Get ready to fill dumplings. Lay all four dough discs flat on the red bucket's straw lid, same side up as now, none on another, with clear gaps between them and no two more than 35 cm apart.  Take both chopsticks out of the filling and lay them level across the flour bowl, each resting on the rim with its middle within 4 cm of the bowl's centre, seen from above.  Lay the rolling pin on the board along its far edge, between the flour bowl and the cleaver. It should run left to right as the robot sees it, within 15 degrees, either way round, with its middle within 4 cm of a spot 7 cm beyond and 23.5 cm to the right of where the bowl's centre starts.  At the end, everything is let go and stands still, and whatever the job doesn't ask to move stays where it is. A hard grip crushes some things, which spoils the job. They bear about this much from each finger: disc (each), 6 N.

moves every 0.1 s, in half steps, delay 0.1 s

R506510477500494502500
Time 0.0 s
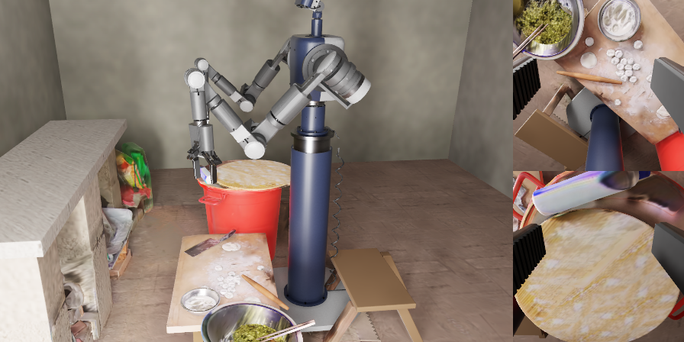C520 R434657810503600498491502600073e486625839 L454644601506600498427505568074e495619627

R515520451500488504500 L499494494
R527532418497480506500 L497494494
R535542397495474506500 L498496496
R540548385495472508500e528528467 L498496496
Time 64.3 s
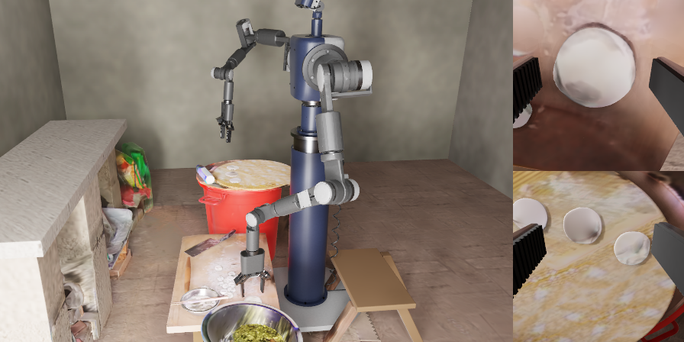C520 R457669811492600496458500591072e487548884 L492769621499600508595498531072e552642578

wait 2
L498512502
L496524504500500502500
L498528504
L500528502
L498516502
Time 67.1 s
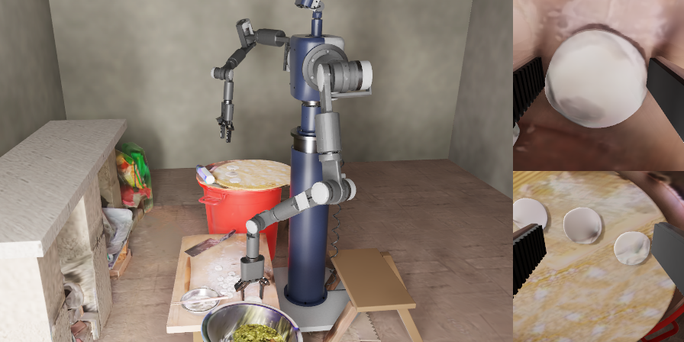C520 R457669811492600496458500591072e487548884 L492776621498600508595499531069e551643581

L500500500500500500495
L500498498
hold
hold
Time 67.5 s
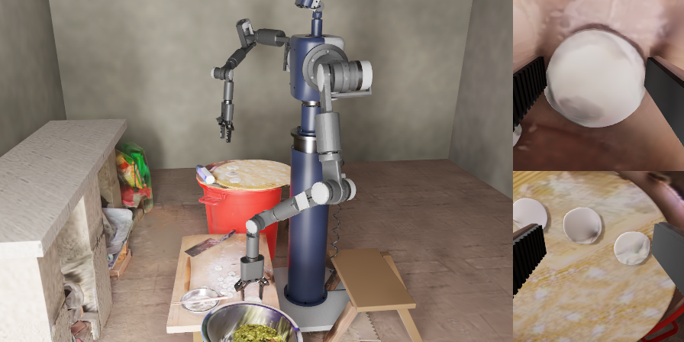C520 R457669811492600496458500591072e487548884 L491776621498600508595499531066e551643581

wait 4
L500502500
L500504500
hold
hold
hold
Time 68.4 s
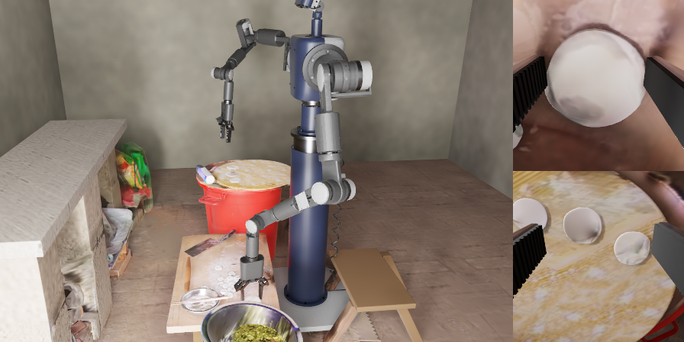C520 R457669811492600496458500591072e487548884 L491776621498600509595499531066e551643581

hold
L500500500
hold
L500498500
hold
L502498498
hold
L500496500
L500494500
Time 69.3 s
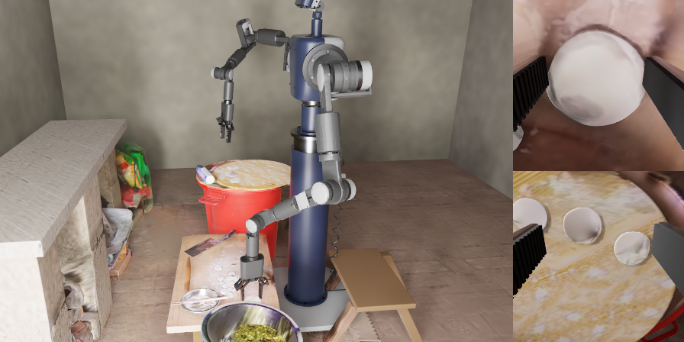C520 R457669811492600496458500591072e487548884 L491775622498600509595499531065e551643581

L500492500
L502490500
L500494500
hold
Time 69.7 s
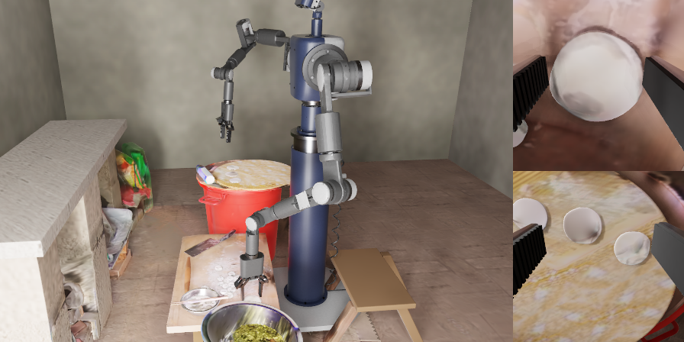C520 R457669811492600496458500591072e487548884 L491773622498600509595499531065e552643580

hold
hold
L500500500500500500510
L500500500500500500510
L502504496500502498509
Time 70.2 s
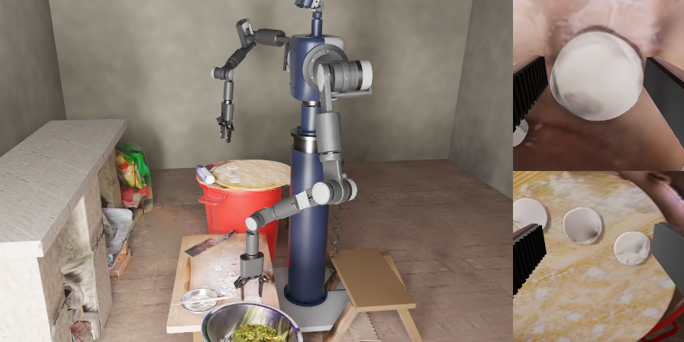C520 R457669811492600496458500591072e487548884 L491773622498600509595499531071e551643580

L505508494500504496500
L503508494
L501506494
L502504498
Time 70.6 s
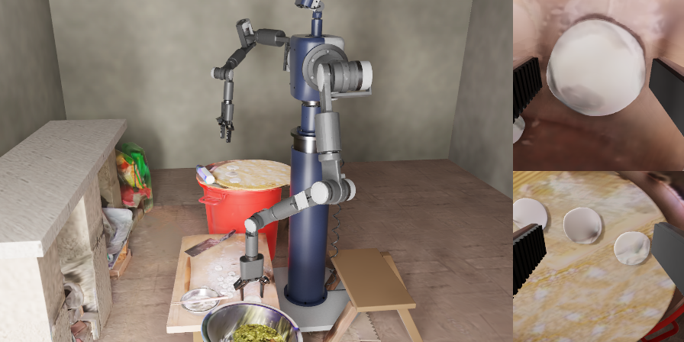C520 R457669811492600496458500591072e487548884 L492775620500600509596498529072e550643580

hold
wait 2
L502506502
L503512506
L502508502
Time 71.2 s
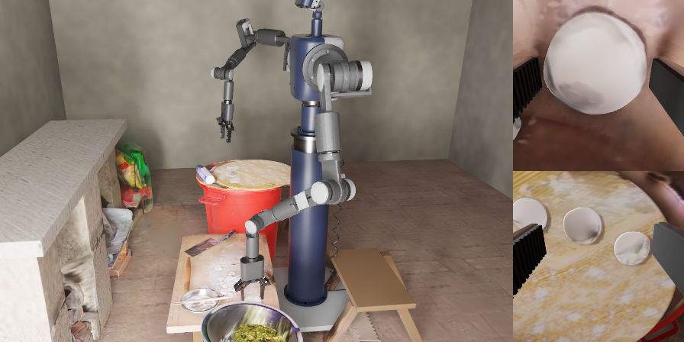C520 R457669811492600496458500591072e487548884 L492776620500600508595498530072e550643580

hold
hold
hold
L510500505
L519498508
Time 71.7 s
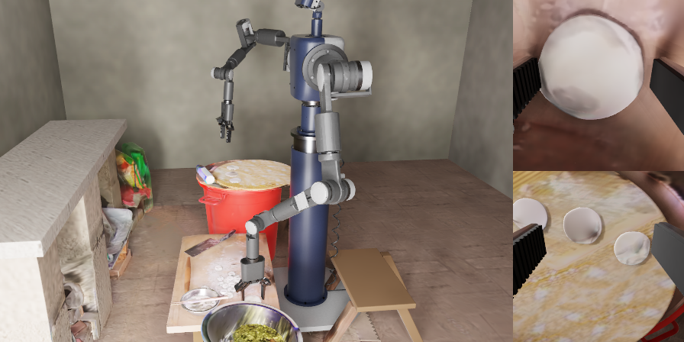C520 R457669811492600496458500591072e487548884 L493776620500600508595498530073e551643581

L529500509
L535500510
L537500512
L537500512
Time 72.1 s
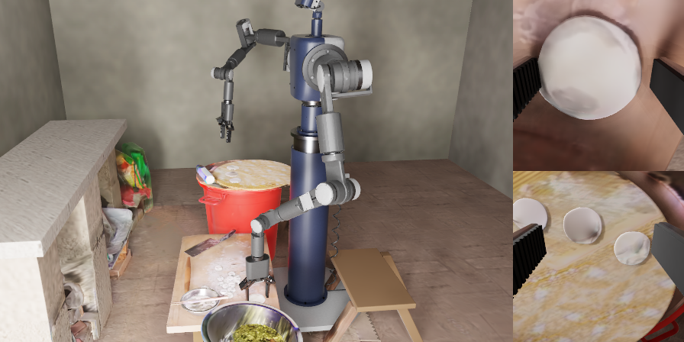C520 R457669811492600496458500591072e487548884 L499776624499600509595498530073e555644581

L523502506
L510502503
hold
hold
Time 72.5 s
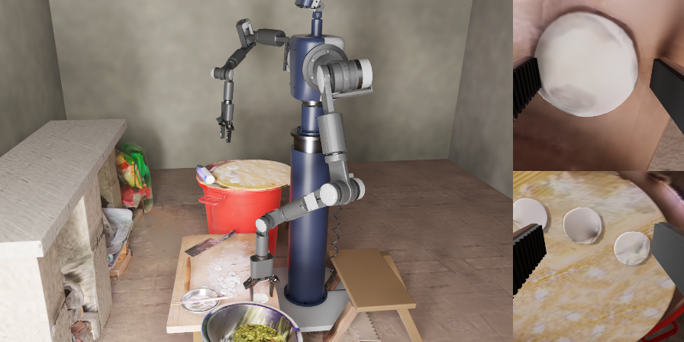C520 R457669811492600496458500591072e487548884 L501776624499600509596498529073e557644580

L494500499
L486500497
L490500499
L494502501
hold
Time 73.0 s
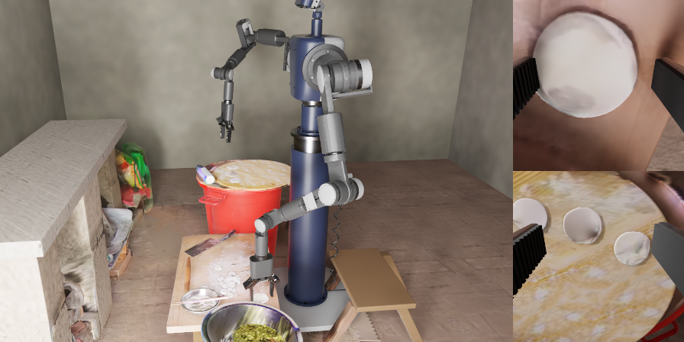C520 R457669811492600496458500591072e487548884 L501776624501600509595497530076e557644580

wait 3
L498496500
L498492500
L496494498
L492498497
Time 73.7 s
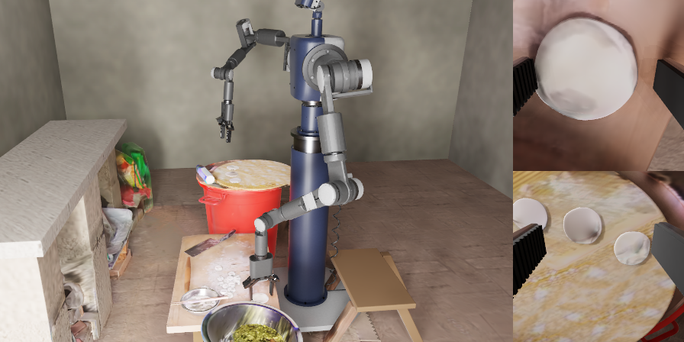C520 R457669811492600496458500591072e487548884 L501776625500600509596497529076e556644581

L494498497
L496498500
hold
hold
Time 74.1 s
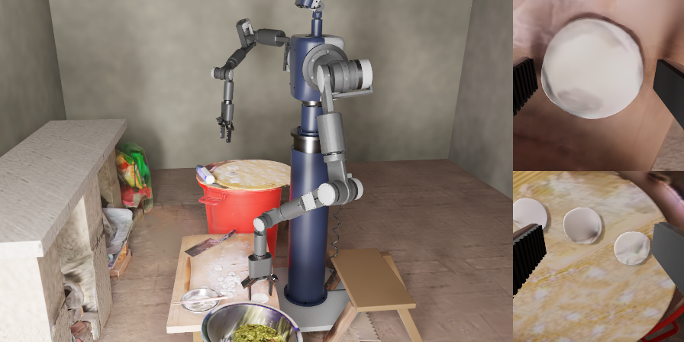C520 R457669811492600496458500591072e487548884 L500775625500600509596498529076e556644581

L498506502
L498512502
L498508502
hold
hold
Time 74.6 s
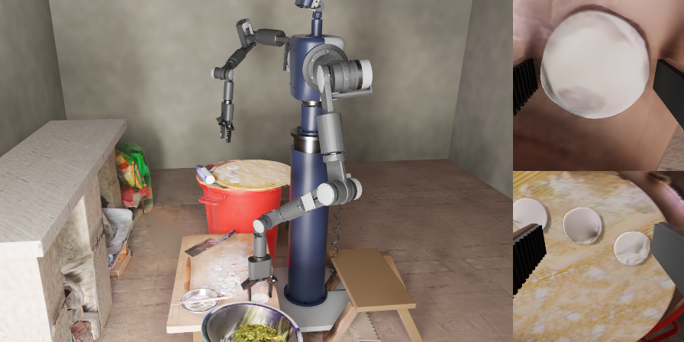C520 R457669811492600496458500591072e487548884 L499777624500600508596498529076e556644581

hold
L504500502
L508502503
L512502503
L517500506
L523500506
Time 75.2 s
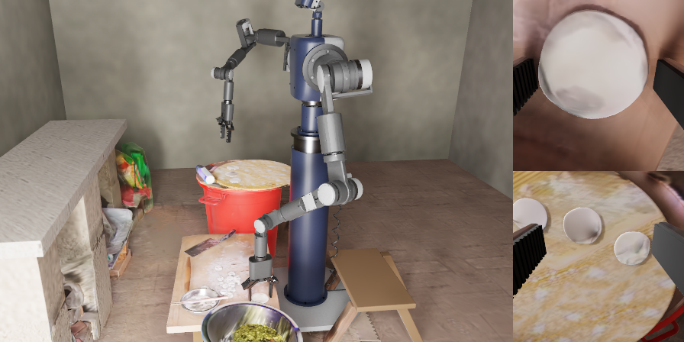C520 R457669811492600496458500591072e487548884 L501777625499600508596498529076e557644581

L525500507
L527502509
L529502509
L519500506
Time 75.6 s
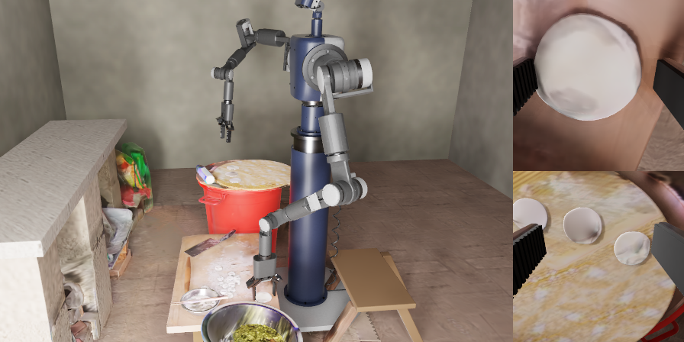C520 R457669811492600496458500591072e487548884 L505777627499600509596499529076e560645581

L508500501
hold
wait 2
L510500503
L517502506
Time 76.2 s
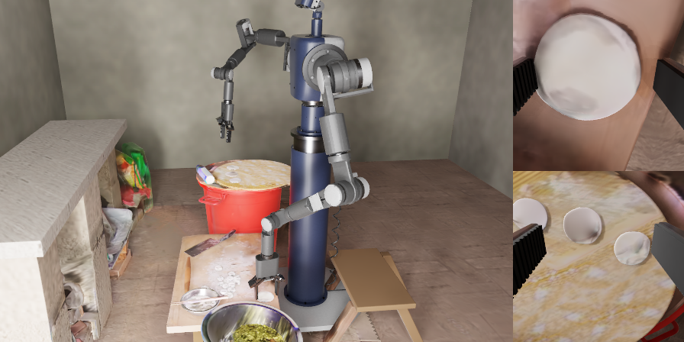C520 R457669811492600496458500591072e487548884 L506777627499600509596499529076e562645581

L525502509
L531500511
L529498511
L525498509
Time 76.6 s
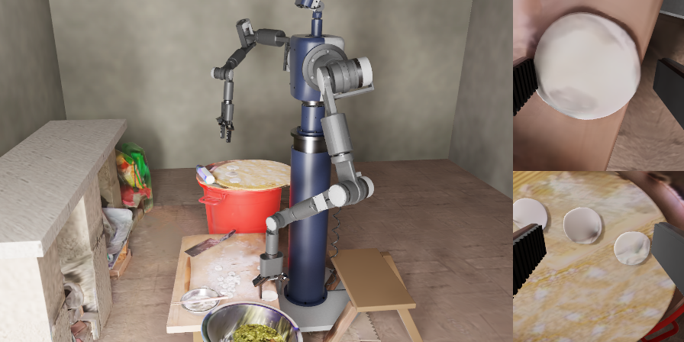C520 R457669811492600496458500591072e487548884 L511777629499600508596499529076e566645581

L507494509500500504500
L493492511497500510500
L495496508499500508500e523504512
L504500504
